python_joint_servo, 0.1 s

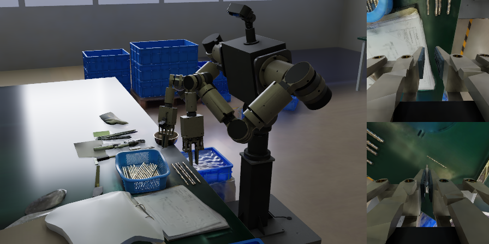R joints 162 -108 28 69 41 -96 -145, 415 -89 56, 18 18 -97, 57 -82 -5, 4. L joints -147 -97 138 -94 -31 133 29, 420 305 143, 0 14 -99, -100 0 0, 15. Camera 967 1675 845, -32 -88 -34, -94 35 0
right.servo_j([2.822, -1.882, 0.487, 1.202, 0.715, -1.678, -2.522])
right.gripper.move(0.004)
left.servo_j([-2.561, -1.688, 2.400, -1.646, -0.539, 2.329, 0.512])
left.gripper.move(0.015)

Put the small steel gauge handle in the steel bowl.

right.servo_j([2.785, -1.782, 0.541, 1.423, 0.724, -1.808, -2.492])
right.gripper.move(0.000)
left.gripper.move(0.014)
